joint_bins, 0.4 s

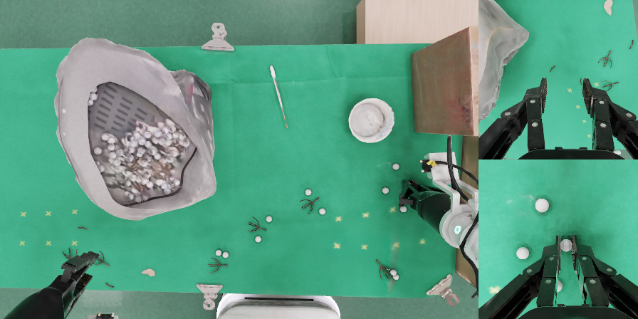R joints -89 72 91 41 -106 -62 113, 488 -215 18, 13 0 -99, 8 -100 1, 13. L joints 47 -27 -68 -81 83 80 5, 355 440 237, 9 2 -100, -94 34 -7, 41. Camera 625 126 889, -10 6 -99, 2 -100 -6

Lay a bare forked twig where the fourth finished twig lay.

128 128 128 129 128 128 129 10 167 162 142 129 134 85 181 109
